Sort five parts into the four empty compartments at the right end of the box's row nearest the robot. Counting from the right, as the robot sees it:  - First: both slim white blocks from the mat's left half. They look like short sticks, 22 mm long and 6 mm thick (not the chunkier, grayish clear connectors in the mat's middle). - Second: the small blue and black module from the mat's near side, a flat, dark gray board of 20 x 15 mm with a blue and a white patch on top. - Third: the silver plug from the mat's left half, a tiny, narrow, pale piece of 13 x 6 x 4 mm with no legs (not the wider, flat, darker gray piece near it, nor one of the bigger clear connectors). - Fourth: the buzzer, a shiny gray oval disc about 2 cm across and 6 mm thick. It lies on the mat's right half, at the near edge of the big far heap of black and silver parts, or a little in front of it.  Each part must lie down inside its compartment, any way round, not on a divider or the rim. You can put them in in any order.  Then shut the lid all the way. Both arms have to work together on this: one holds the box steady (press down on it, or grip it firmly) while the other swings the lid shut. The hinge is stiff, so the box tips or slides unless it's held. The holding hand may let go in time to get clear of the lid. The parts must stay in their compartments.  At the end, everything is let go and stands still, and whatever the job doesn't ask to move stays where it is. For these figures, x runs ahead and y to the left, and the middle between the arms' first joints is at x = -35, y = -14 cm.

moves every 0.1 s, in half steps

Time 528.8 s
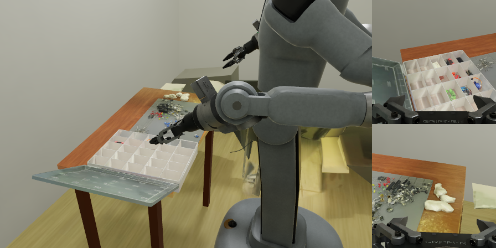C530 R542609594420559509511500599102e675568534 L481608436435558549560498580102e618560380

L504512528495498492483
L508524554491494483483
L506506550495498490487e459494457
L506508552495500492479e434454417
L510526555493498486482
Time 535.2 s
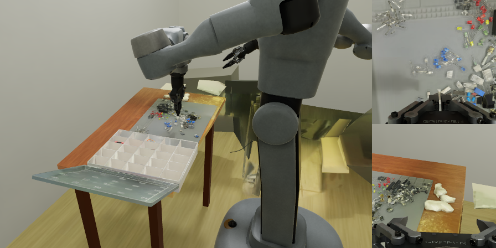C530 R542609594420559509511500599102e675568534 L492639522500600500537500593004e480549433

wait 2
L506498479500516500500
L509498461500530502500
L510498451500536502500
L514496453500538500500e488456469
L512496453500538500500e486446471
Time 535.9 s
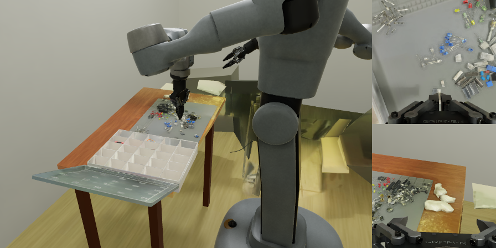C530 R542609594420559509511500599102e675568534 L494639513500600500561500579004e479543425

L508496451498538502500
L510498451498538500500
L512498453500538500500
L512496453500536500500e491426481
L516496453500536500500e479364512
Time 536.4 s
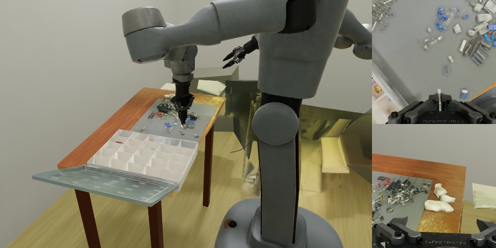C530 R542609594420559509511500599102e675568534 L497639502501600500582499558004e478534418

L504494448498538502500
L508498443498538502500
L510498445498538502500
L516498447498538500500e508406527
L514498447498538500500e512420521
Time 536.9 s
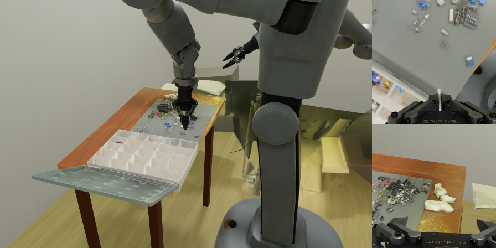C530 R542609594420559509511500599102e675568534 L499638490500600501596500527004e477504424

L510498445498538500500
L514500449498536500500
L514502451498536500500e510462501
L512520467498536498500e504472530
L507538481498536498500
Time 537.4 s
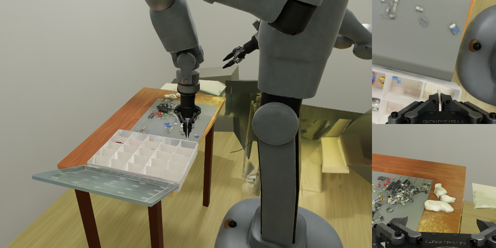C530 R542609594420559509511500599102e675568534 L502639479500600501600500493004e479494425

L501544490500534500500
L502542494500530500500e499496566
L500530498498522500500e504484576
L494522498498510502500
L494520498
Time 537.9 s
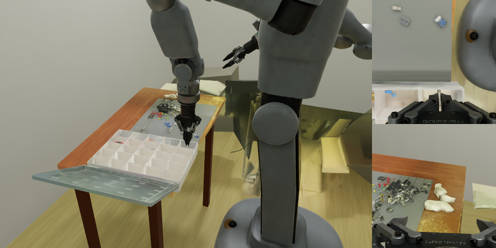C530 R542609594420559509511500599102e675568534 L502647478500600500596500471004e478494438

L498520498e503498542
L496516500e508492548
L492512499
L494512498
L498514500
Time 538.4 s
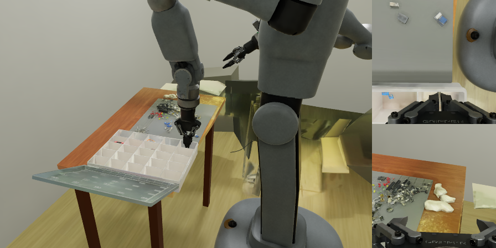C530 R542609594420559509511500599102e675568534 L502652478500600500596500471004e479494444

L498514500e501506518
L498510502e501502518
L498504500500502500514
L498502500500500500511
L500502500500500500508
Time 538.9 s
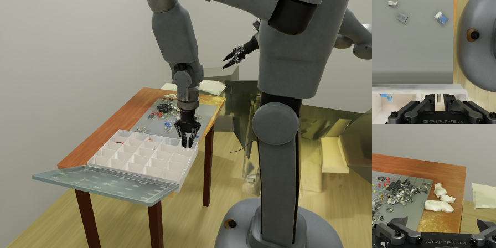C530 R542609594420559509511500599102e675568534 L502653478500600500596500471014e479494446

hold
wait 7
L498474500
L500448500
L502430500500516500500
L506426498500530500500
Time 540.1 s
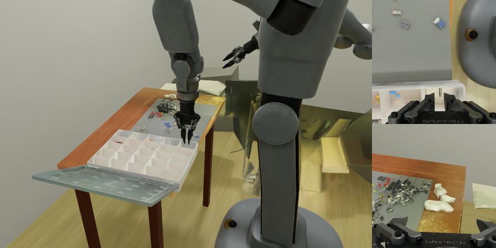C530 R542609594420559509511500599102e675568534 L501645479500600501594500466014e481487445

L500448524498532500517
L498474552498532498517
L492488551500522500512
L486498553502518502500e500508522
L491506561500524500500e496522528
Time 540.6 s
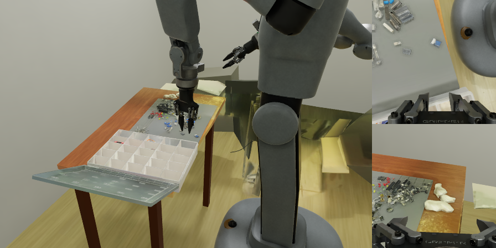C530 R542609594420559509511500599102e675568534 L501638490500600500581500441031e486481453

L492508559500522500500
L488508559500522500500
L489512565500526500500
L489510561502522502500e489534515
L488510559500522500500e484542503
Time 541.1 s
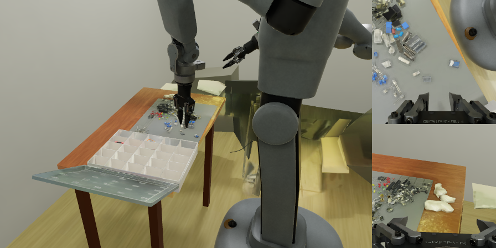C530 R542609594420559509511500599102e675568534 L498640504499600501567501426031e486486461

L493510561500522498500
L488508559502520500500
L489508545500520500500e493532509
L493506537500522500500e486538497
L497506534500516500500
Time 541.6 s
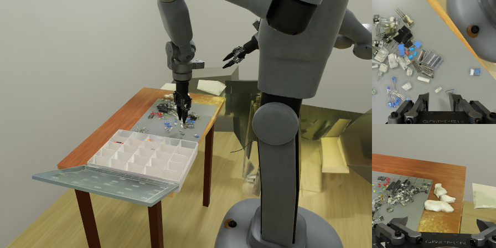C530 R542609594420559509511500599102e675568534 L497643516500600500550500414031e484494465

L496504522500512500500
L497502518500514500500e487526489
L497502514500516500500e482534479
L501502514500512498500
L499502512500512498500
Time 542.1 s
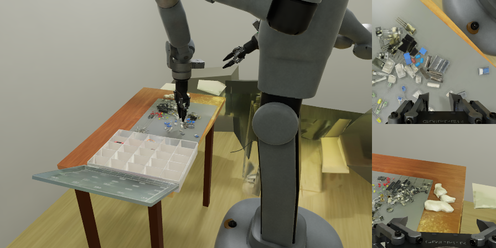C530 R542609594420559509511500599102e675568534 L496643522500600501537501407031e483499465

L497502508500510500500e489524487
L496502506498518500500e485532481
L501502508500524498500
L501500510500520500500
L498500500498508500500e493516490
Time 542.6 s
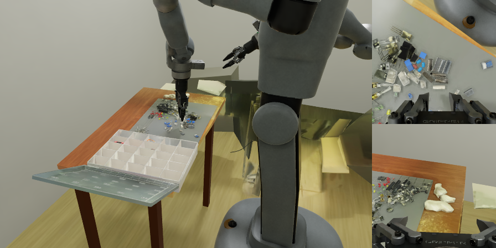C530 R542609594420559509511500599102e675568534 L496644524500600501522501403031e482502464

Le491516485
hold
hold
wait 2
L502522498
L504546498
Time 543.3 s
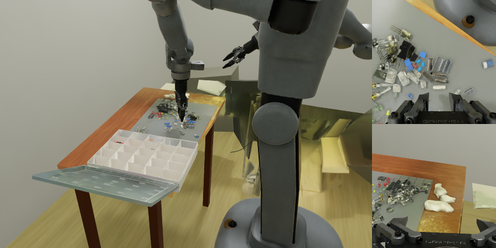C530 R542609594420559509511500599102e675568534 L496645524500600500522500402031e481505463

L504548498e489562487
L500536500e486562477
L502520502
L500512502
L498504500500500502494
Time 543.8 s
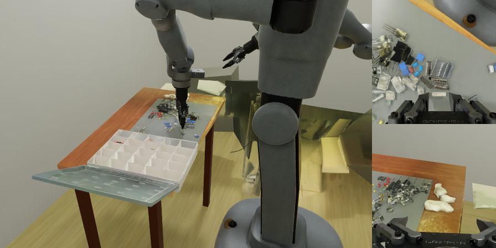C530 R542609594420559509511500599102e675568534 L496653524500600500522500402030e479516461

L498502500500500500494e495514488
L500502500500502500488e495514488
L502502498500500500488
L502500500502500500488
L502500500500500500489
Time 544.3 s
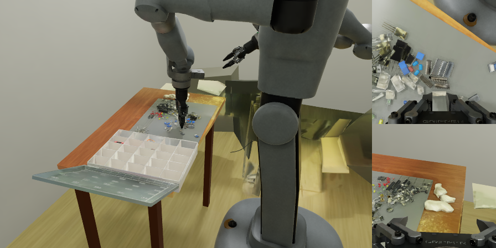C530 R542609594420559509511500599102e675568534 L496654524500600500522500402021e479518459

L502500500500500500494
L502500500500500500494
L502476500500500500494
L502454500500500500504
L500428502
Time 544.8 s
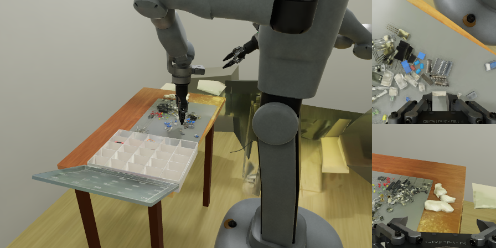C530 R542609594420559509511500599102e675568534 L496648524500600500522500402021e478515458

L502418500e491470459
L502446502e491492467
L504484502
L504500498
hold
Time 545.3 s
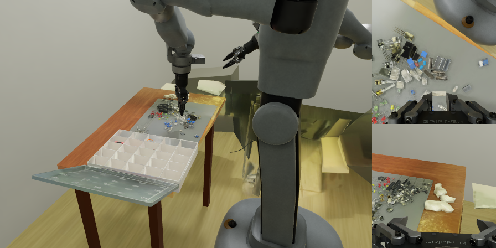C530 R542609594420559509511500599102e675568534 L496639524500600500522500402021e477511453

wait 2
L506500469500486500500
L507498439500470500500
L511500455500480498500
L513498459500484498500
L510496443502474500500
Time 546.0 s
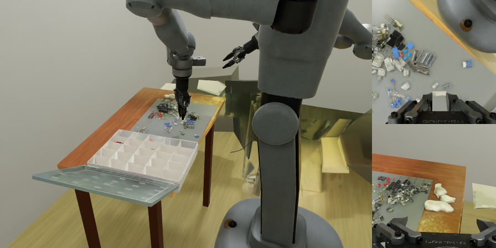C530 R542609594420559509511500599102e675568534 L496638513499600500541501409021e476512443

L508498449500480498500
L516500451500480498500
L512498441500472500500
L512500449500480498500
L502496450500480502500
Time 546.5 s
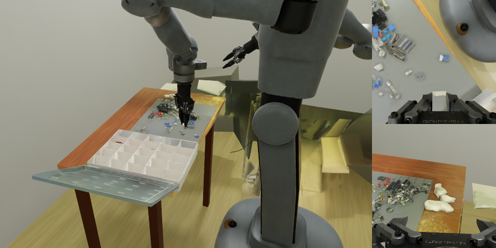C530 R542609594420559509511500599102e675568534 L499638499501600500559500419021e475508432

L503496438500470502500e514418501
L500496448498482502500
L504496448500482500500
L505496437500472500500e512460473
L506498447498478500500e512458493
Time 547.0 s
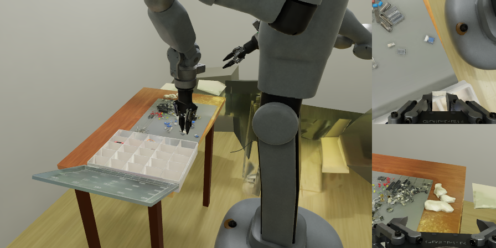C530 R542609594420559509511500599102e675568534 L500638485501600500576500435021e478496428

L504496450500480502500
L505496439500474502500
L510498447500480500500e510476475
L506518471500478500500
L500540478500470500500
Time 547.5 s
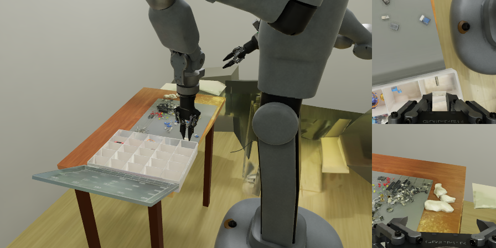C530 R542609594420559509511500599102e675568534 L501638475500600501587501450021e480493422

L501532484498480500500e495514510
L496528496500480500500e494504529
L490530503500476502500
L492530497498478502500
L496524500500490502500e496504532
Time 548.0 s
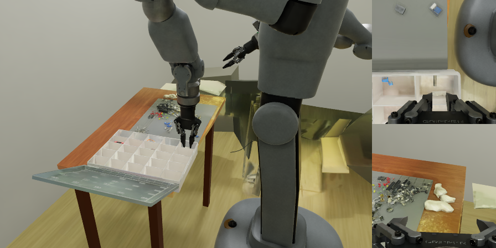C530 R542609594420559509511500599102e675568534 L502647473500600500595500470021e477499424

L494522500e498488548
L492518497
L490514499
L496512500e503486546
L496512500e504478558
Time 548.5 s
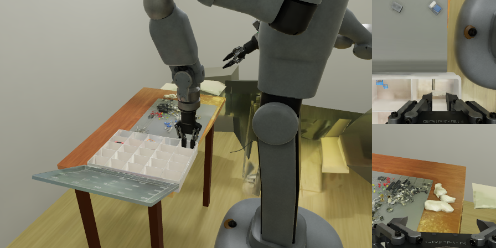C530 R542609594420559509511500599102e675568534 L503651473501600501595500470021e477498434

L490510499
L490512499
L494508500e505490536
L496504500500500500514e507486536
L490500499500500502508
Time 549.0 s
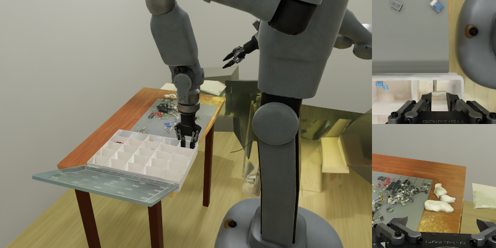C530 R542609594420559509511500599102e675568534 L502653473500600501595500470026e478495441

L492500499500498502505
hold
hold
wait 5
L500474500
L500448500
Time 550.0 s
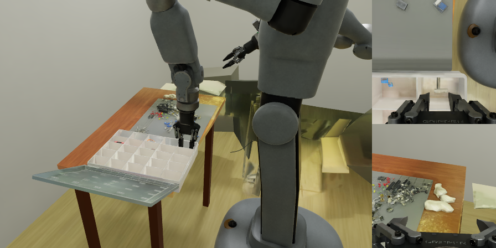C530 R542609594420559509511500599102e675568534 L501650473499600500596501471029e479493441

L502432502500488498500
L506428502500474498500e527430484
L512448529500470500500e521452514
L516472555500472500500
L521492571500474500500
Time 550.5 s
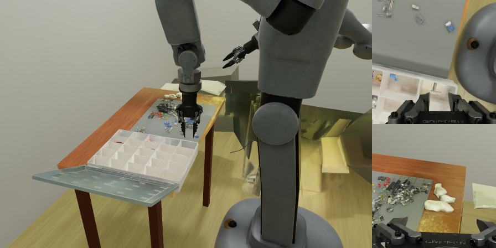C530 R542609594420559509511500599102e675568534 L504637480500600500600500495029e483482441

L518506573500474502500
L512508551502484500500
L510512551502482500500
L512516557500476500500e495532540
L512514553502484500500
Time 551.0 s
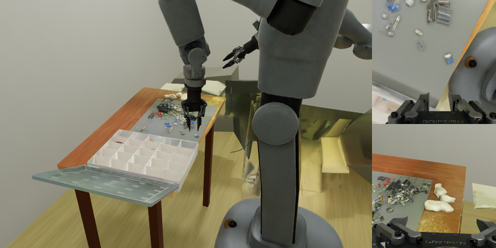C530 R542609594420559509511500599102e675568534 L508640492500600499599500513029e482488449

L507514542502484502500
L509514537500480502500
L509512535500482500500e488538505
L502508526500490500500e485536489
L503508520502488500500
